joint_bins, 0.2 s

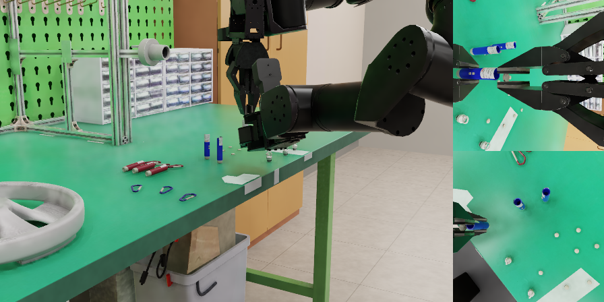R joints -70 -10 94 -91 -165 -31 -81, 409 64 131, 0 0 -100, -63 -78 0, 8. L joints 17 28 -24 -109 15 12 -9, 406 72 62, 73 -59 -35, -63 -78 0, 13. Camera -173 1087 297, 51 -83 -22, -85 -53 0

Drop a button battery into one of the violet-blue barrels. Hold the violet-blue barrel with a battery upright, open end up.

129 129 129 132 128 129 130 0 128 128 128 128 128 128 128 0
